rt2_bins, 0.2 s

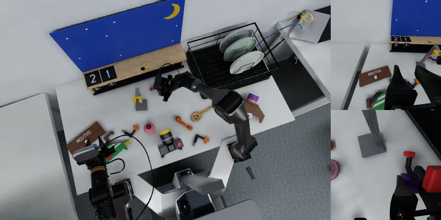R 414 -32 39, 21 39 -89, 87 -49 -1, 28. L 214 306 265, 89 5 -46, 4 -100 -2, 39. Camera 23 72 1080, 26 -8 -96, -32 -95 0

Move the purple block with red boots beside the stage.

0 129 128 125 129 127 127 255 128 128 128 128 128 128 157
